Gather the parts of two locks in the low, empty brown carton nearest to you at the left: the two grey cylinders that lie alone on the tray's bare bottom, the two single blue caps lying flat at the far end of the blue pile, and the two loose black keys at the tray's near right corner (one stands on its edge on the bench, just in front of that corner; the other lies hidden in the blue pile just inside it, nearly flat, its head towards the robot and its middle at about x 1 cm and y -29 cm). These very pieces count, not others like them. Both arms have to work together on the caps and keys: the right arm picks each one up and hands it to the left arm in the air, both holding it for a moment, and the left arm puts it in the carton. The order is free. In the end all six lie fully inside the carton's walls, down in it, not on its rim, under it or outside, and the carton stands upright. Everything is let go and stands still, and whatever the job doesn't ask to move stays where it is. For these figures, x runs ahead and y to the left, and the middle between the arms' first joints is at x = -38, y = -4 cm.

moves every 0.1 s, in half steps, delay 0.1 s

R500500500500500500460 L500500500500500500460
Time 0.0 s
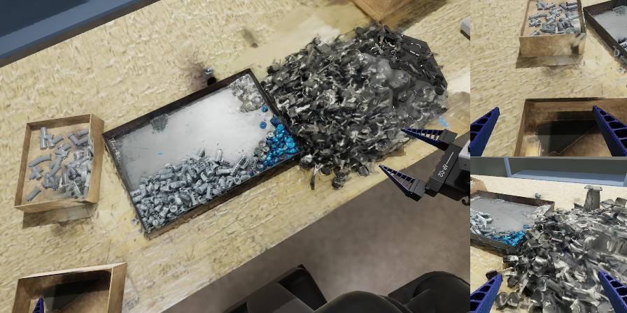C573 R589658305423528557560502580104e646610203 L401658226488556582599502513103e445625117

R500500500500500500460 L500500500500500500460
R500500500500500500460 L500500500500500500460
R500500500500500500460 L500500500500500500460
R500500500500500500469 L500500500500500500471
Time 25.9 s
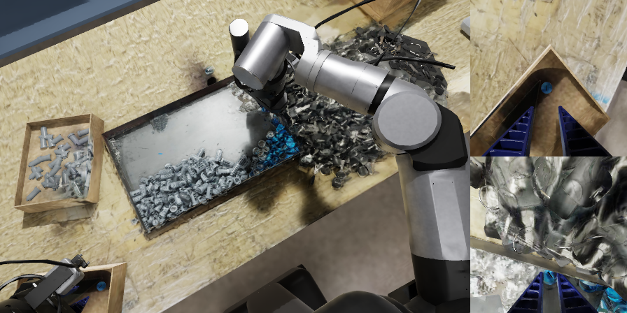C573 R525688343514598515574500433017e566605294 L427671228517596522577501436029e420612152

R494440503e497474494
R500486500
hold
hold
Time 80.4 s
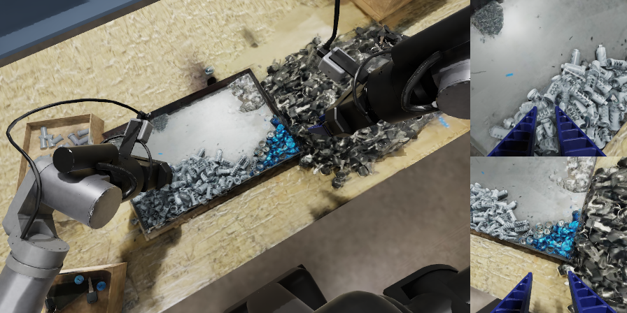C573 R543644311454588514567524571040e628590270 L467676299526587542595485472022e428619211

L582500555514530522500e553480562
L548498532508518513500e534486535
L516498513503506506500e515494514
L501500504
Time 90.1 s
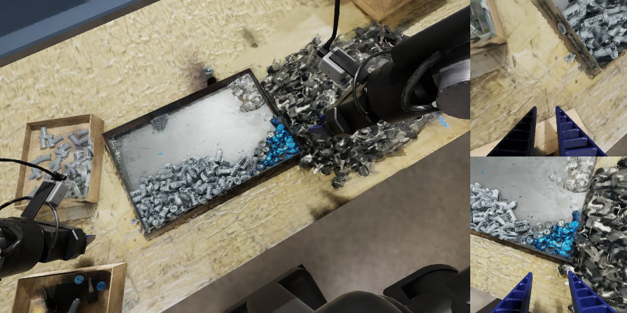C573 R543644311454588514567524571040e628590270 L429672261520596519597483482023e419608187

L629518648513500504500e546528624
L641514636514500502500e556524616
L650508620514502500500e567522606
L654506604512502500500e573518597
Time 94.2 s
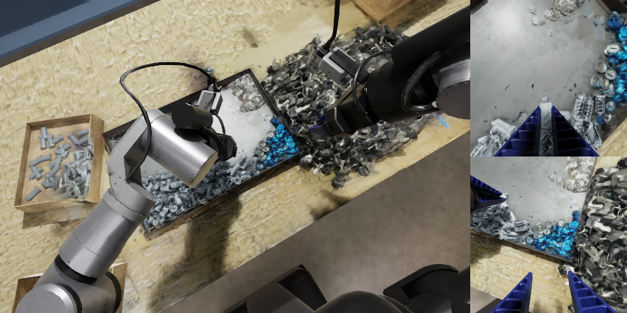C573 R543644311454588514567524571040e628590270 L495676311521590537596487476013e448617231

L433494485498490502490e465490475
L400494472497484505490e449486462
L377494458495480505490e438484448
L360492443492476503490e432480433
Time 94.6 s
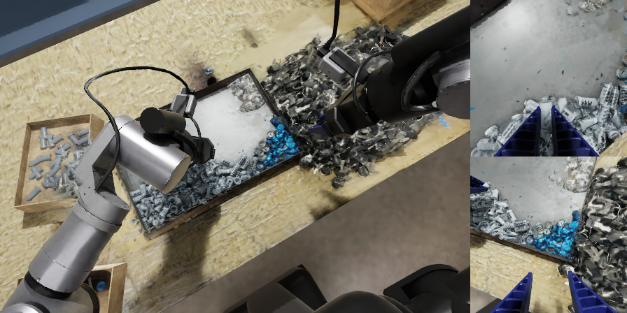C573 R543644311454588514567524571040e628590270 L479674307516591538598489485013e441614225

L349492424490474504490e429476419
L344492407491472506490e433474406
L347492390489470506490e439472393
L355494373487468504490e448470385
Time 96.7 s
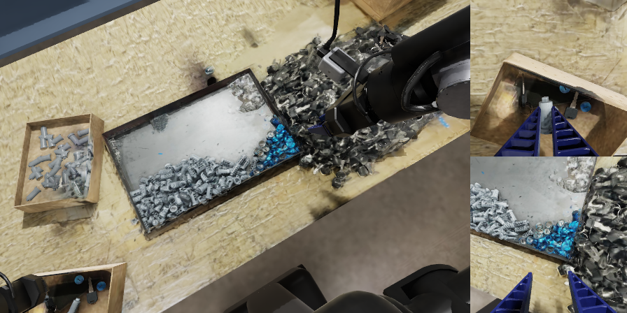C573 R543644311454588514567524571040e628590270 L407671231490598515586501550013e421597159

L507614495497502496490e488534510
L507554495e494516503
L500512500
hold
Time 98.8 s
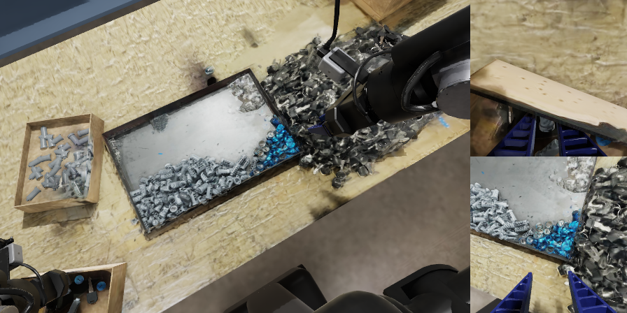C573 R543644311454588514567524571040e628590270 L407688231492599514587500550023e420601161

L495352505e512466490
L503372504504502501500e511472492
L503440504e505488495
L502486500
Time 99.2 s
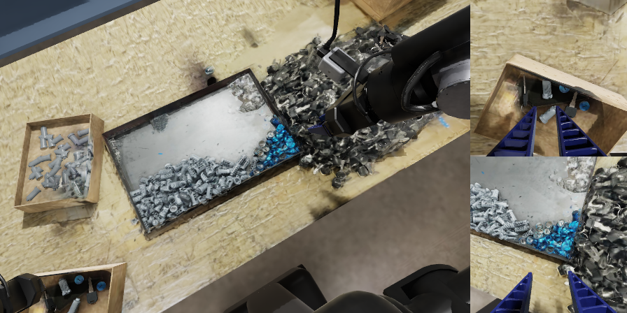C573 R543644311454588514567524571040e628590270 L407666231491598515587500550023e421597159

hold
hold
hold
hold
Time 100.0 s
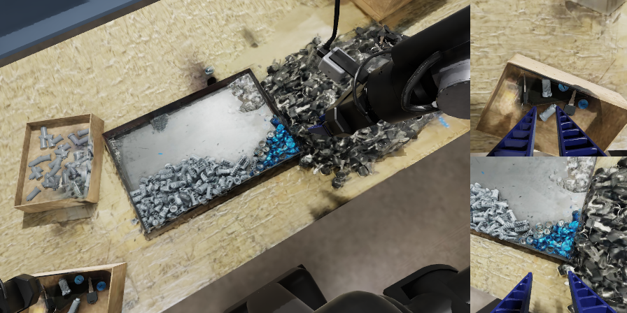C573 R543644311454588514567524571040e628590270 L407665231491598515587500550023e421596159

hold
hold
hold
hold
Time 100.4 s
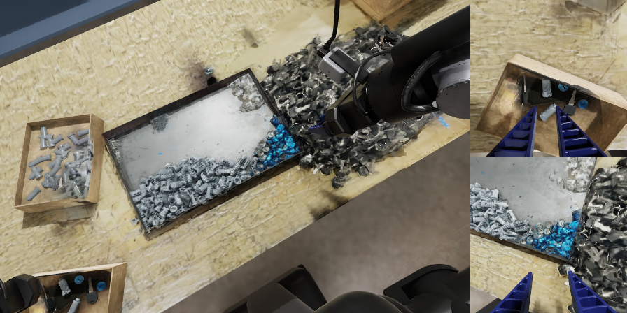C573 R543644311454588514567524571040e628590270 L407665231491598515587500550023e421596159

done
